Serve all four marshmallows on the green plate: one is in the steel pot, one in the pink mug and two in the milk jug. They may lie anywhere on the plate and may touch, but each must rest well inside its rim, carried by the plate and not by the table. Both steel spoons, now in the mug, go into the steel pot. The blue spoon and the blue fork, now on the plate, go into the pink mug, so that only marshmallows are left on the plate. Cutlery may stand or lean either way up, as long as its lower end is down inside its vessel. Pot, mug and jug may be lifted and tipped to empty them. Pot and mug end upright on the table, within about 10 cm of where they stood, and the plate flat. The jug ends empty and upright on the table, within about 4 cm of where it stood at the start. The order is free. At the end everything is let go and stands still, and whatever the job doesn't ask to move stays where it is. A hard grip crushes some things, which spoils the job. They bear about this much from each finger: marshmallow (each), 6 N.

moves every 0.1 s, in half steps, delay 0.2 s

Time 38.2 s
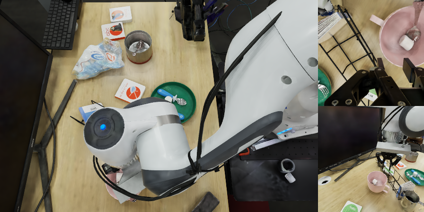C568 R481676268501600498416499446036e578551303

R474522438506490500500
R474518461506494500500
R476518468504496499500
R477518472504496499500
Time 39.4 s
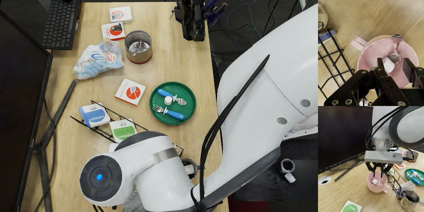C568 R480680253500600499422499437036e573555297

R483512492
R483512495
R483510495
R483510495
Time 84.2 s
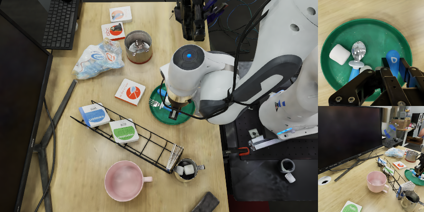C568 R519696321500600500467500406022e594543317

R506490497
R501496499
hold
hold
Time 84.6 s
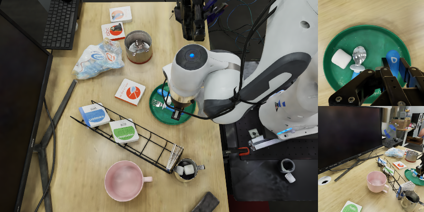C568 R520694320500600500466500406022e596542317

R499504501
R499504501
R497504503
R497504503
R497504503
R497504503
R497504503
R499504501
R496504501
R496502501
R496502501
R494500500
R494500500
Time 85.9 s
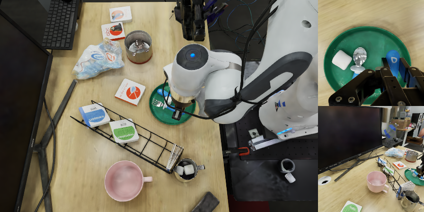C568 R521695320501600500466500406022e596542318

R494500500
R494500500
hold
hold
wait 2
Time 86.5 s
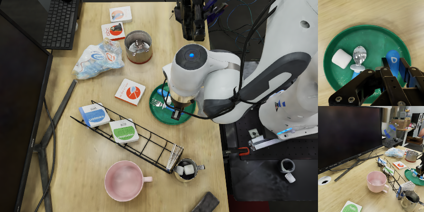C568 R520695320500600500466500406022e596542317

hold
R494478483497502492490
R488458466490504482490
R474434438484508471490
R459414416478512462490
R451406399475512459490
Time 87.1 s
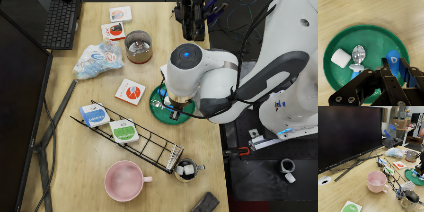C568 R519692318507600498464500407022e595542317

R446408395475512456490
R443420392475512454490
R441432392477512452490
R441446398478512454490
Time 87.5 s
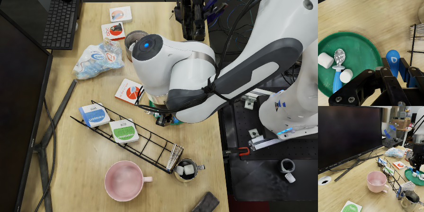C568 R512677304525596485459497409022e592544315

R441456403480512458490
R449464414484510462490
R451466416484510465490
R449462414483510463490
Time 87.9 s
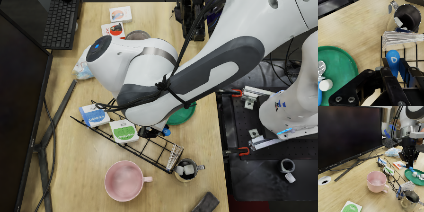C568 R504669291542587474454496412022e580549311

R451462419484510465490
R447466417484510465490
R445470413483512463490
R447474417483510466490
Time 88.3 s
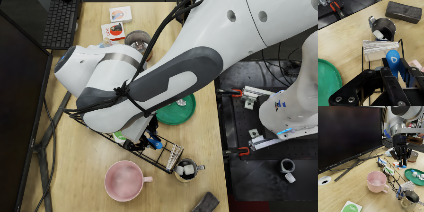C568 R499665282552579468450497413022e570555309

R444486414484510468490
R442496413484508468490
R447500417485508469490
R448522424488506478490
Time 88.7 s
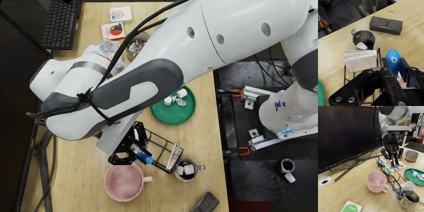C568 R492663269562567459445499416022e557566306

R450540429493504485490
R457542438496502490490
R467554448497502492490
R474558461496502493490
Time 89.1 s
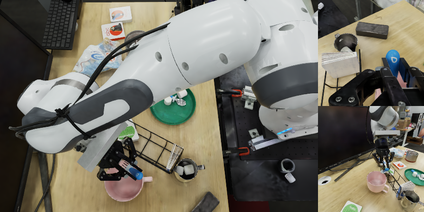C568 R486670259565561456444500417022e548577305

R478558468497502494490
R481540473
R484536476
R484530479
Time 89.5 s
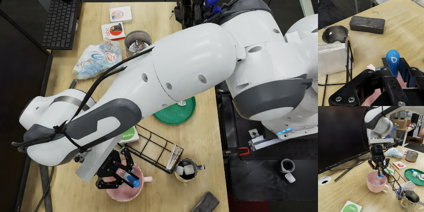C568 R484680256568559456445501417022e543586303

R486528480
R487522482
R490518482
R490514482
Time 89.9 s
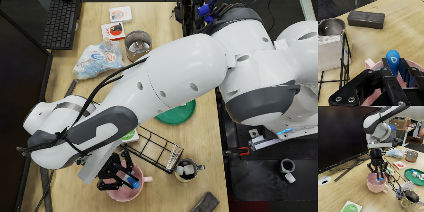C568 R483685256568559456445502417022e541590303

R490514482
R490514482
R491514483
R491512483
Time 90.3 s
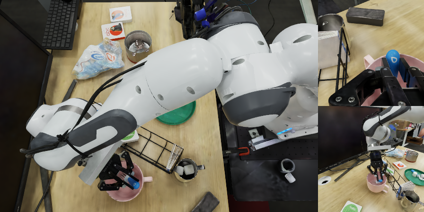C568 R483688256568559456444502417022e540592303

R490506485496502501514
R490504485496502501514
R490504485496502501514
R491502486496502501506
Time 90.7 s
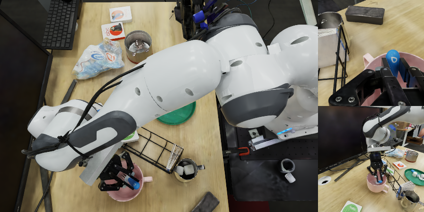C568 R483689256568559456444503417030e540593303

R491500486
R493498487
R496498490
R497498494
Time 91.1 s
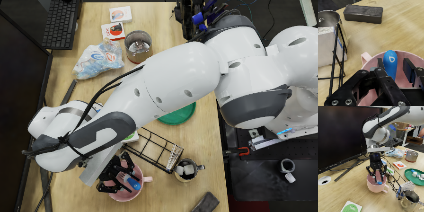C568 R482690254567559455444502417036e540593303

hold
hold
hold
hold
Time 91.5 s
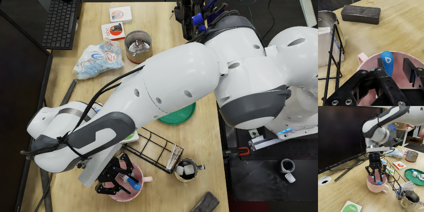C568 R482689253567559455443501418036e540594303

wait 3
R490478507
R482456513
R474432530501500504500
R474412547504498504500
R488420572507498504500
R501432593511496506500
R515450596511496506500
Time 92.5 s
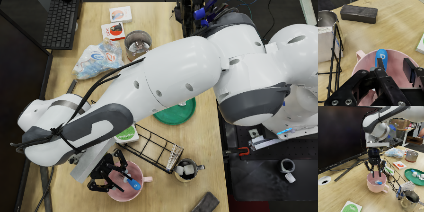C568 R476681257564562454443497418036e540592305

R528466600511494506500
R542476603510492507500
R545484597510492507500
R547490598510494510500
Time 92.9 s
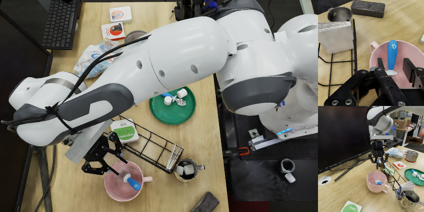C568 R474677270561566457444498417036e542587308

R548494600511496511500
R548496594510496510500
R552498595510496510500
R554500597509494511500
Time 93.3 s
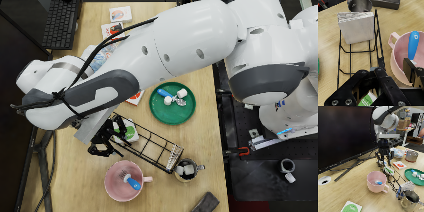C568 R477678284559571461445499416036e545580310

R552500593509494511500
R554502594509494511500
R555504595510496513500
R553504588509496511500
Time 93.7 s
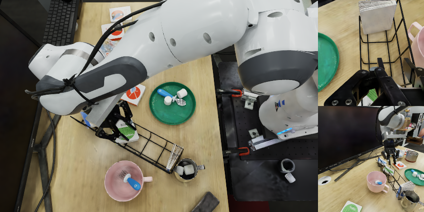C568 R480680297556575464447499415036e548575313

R556506588509496511500
R556506591509494511500
R556506586509494511500
R558508587507494513500
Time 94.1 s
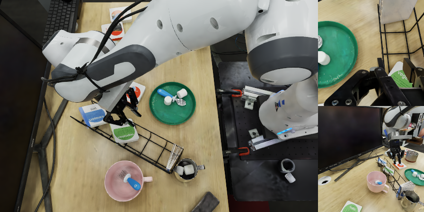C568 R484683309551580468448500415036e552570315

R558510590507494513500
R556508583507494513500
R558512584509494511500
R559514586509494511500
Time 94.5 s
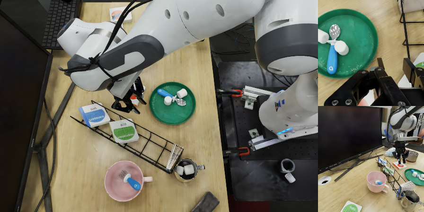C568 R487687322547584472449499414036e555567317

R558512578509494511500
R558516576507494513500
R556514569506494511500
R555512562506494508500
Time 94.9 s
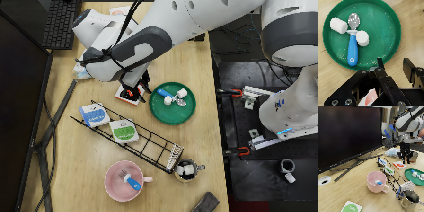C568 R491691334543587476450500413036e557564319

R552508553506494508500
R543500533503496506500
R540500525503496506500
R537500519503496506500
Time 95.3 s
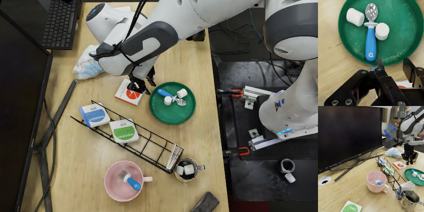C568 R495695343539589478451500413036e558563321

R537502519504496504500
R537502516503496503500
R537500516503496503500
R534500517503494503500
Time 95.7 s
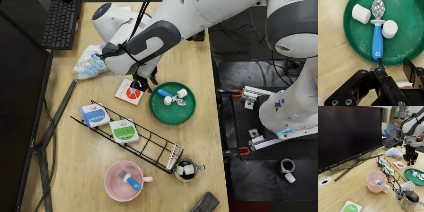C568 R497697345537590479451500413036e559562321

R536498518503494503500
R534496517503496503500
R530494512
R528490508
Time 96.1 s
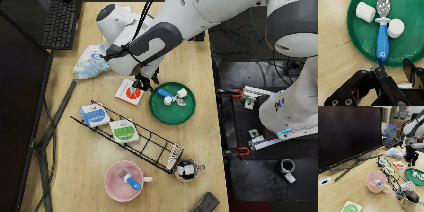C568 R498699346537591480452500412036e559562322

R527486507
R526486505
R526484505
R526484505
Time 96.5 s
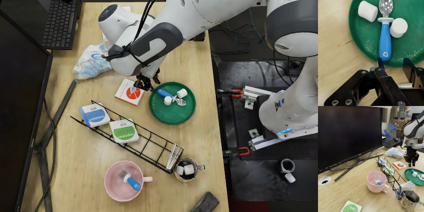C568 R499700347536591480451501413036e559562322

R523486503
R516488501
R508494500
hold
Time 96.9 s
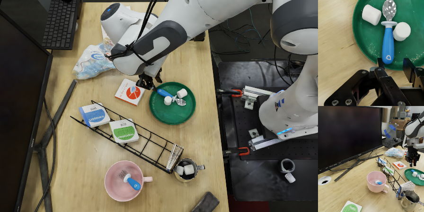C568 R501698347536591481453501412036e561561322

hold
R499504501
R496504501
R496504501
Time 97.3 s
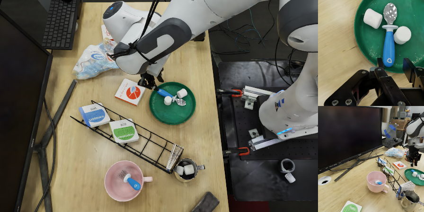C568 R502698347536591481453501412036e562559322

R496504501
R496504501
R496504501
R496504501
R496504501
R496504501
R496504501
R496502501
R496502501
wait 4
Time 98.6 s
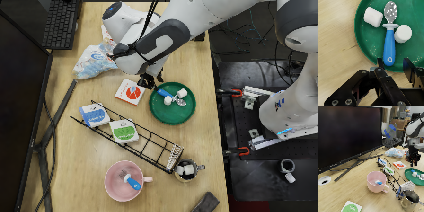C568 R502698348536591482453501412036e562560322

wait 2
R510518493500504500500
R517540488500506500500
R522554483499508501500
R525560480499510501500
R524556478499508501500
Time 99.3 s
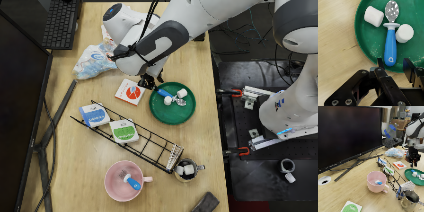C568 R503701348536591482452501412036e560561322

R522548480499506501500
R514532483497506503500
R508518486497504503500
R506506489497504503500
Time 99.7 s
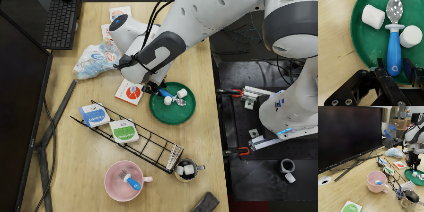C568 R506709346537591481451502413036e558563322

R504502490497504503500
R503500491497504503465
R503500491497504503465
R504500493497504503469
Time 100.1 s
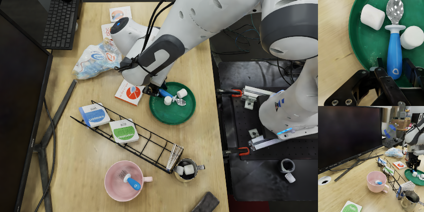C568 R506710346537591481451502413034e557564322

R504500493497502503477
R504500493499502504478
R506500494500500503478
R504500493
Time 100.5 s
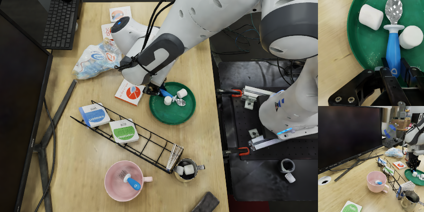C568 R506710345536591480449501414023e558564322

R504500493
R504500496
R503498497
R503484500
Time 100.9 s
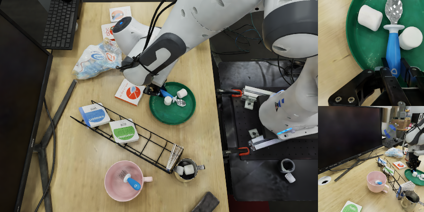C568 R506710345535592480449500414023e558563322

R503468500
R501444501
R500422503
R501408504
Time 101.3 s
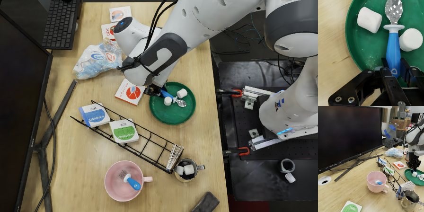C568 R506709344534592480449500414023e560562322

R509402506
R511424508501500493490
R514448508504502493490
R516468510506502491490
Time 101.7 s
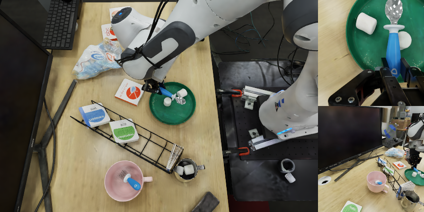C568 R504699343532592478450497413023e564558322

R516480510506502491490
R513484510504502490490
R509482511506502491490
R504484510504500493490
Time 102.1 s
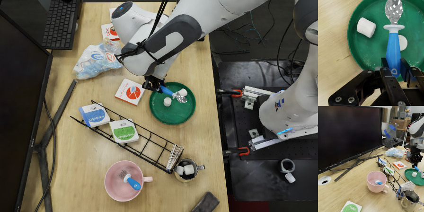C568 R506697343533592478450497414023e567556322

R499486507
R496490504
R494496503
R496500501
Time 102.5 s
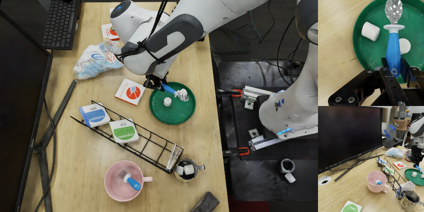C568 R507695344535591480450500414023e567556322

R499504501
R499504501
R499504501
R499504501
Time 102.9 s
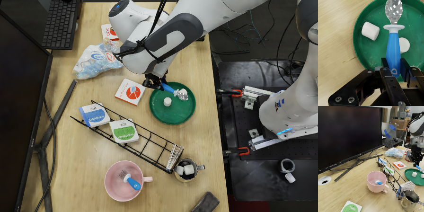C568 R506694344535591480450500414023e567556322

R499504501
R499504501
R499504501
R499504501
R499504501
R499504501
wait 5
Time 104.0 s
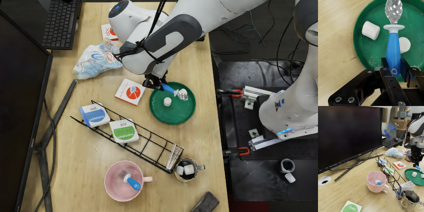C568 R506695345535591480450501414023e568555321

R491482480507502510490
R483464463514506520490
R472444442524508532490
R472428423530510541490
R479418413532512545490
R485416410530512546490
R488418410529514548490
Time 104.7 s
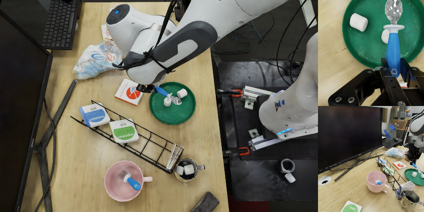C568 R498688337522597493447506416023e575551318

R488422410526514548490
R488428410526512548490
R486430408526512548490
R483432408523512548490
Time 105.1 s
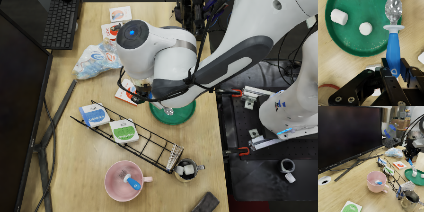C568 R492677326501599510441509420023e589545316

R480434405523512548490
R479436404522510546490
R479438404522510546490
R478444406522510544490
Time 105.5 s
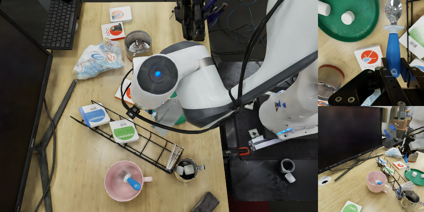C568 R487667314480594527435508424023e597542315

R478448408523510542490
R485458432517508531490
R479460430514506525490
R475464428513506521490
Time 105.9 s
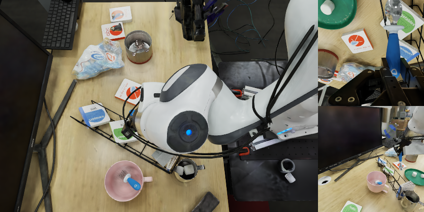C568 R482660301462584540431503428023e599542312

R474472432512504517490
R471480421507502510490
R466488414
R465490416
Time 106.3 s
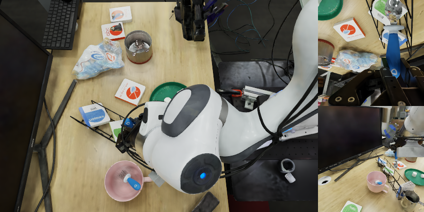C568 R479654293456577546428501430023e597542310

R463500409
R465510401
R469518406
R471536407
